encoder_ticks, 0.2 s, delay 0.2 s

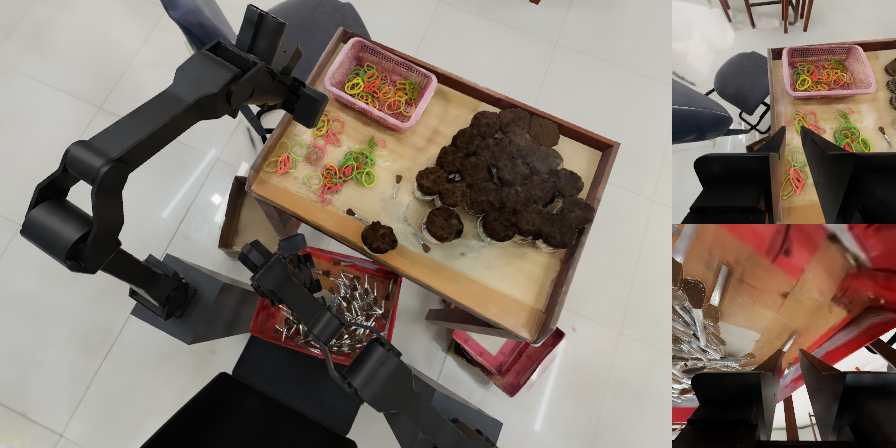R joints 74 149 100 -46 21 -58, 179 92 31, 33 -17 -93, 71 70 13, 19. L joints -6 98 78 -33 1 0, 450 258 307, 59 -8 -80, -12 -99 1, 17. Camera 106 10 921, 22 9 -97, 44 -90 1
2891,3742,3188,1530,2291,1385,19,1977,3166,2937,1673,2057,2050,17

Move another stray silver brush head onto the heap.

2886,3767,3198,1540,2291,1412,20,1977,3166,2937,1673,2057,2050,17
